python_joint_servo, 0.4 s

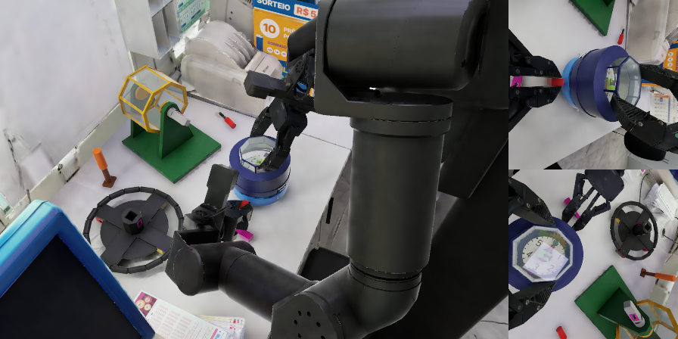R joints -27 -41 75 -125 -79 42 -59, 254 0 107, 40 29 -87, 60 -80 1, 92. L joints 11 30 -18 -87 -14 -11 -60, 247 92 22, 1 -77 -64, -100 -2 0, 14. Camera -21 596 847, 27 -58 -77, -90 -43 0
right.servo_j([-0.477, -0.712, 1.312, -2.186, -1.373, 0.725, -1.021])
right.gripper.move(0.092)
left.servo_j([0.186, 0.527, -0.322, -1.518, -0.237, -0.194, -1.043])
left.gripper.move(0.014)

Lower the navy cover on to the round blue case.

right.servo_j([-0.469, -0.707, 1.323, -2.156, -1.338, 0.709, -0.991])
right.gripper.move(0.081)
left.gripper.move(0.002)
